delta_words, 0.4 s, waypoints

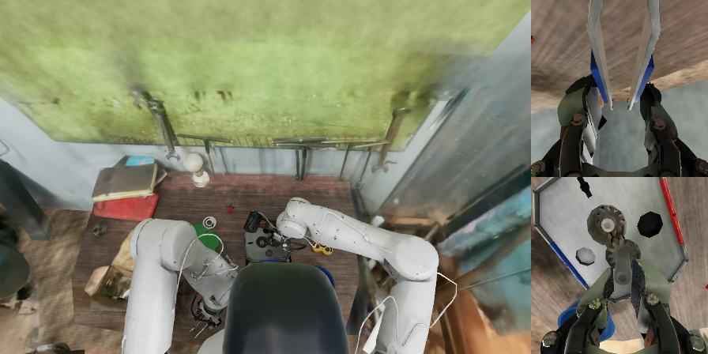R 58 1074 350, -23 97 8, 35 1 94, 18. L -176 1170 85, -29 90 -32, 72 -1 -69, 38. Camera 1211, 2 87 49, 100 -2 0

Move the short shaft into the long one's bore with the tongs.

R left 1 down 8 near 1 tipaway 0 close 18 L right 0 close 3
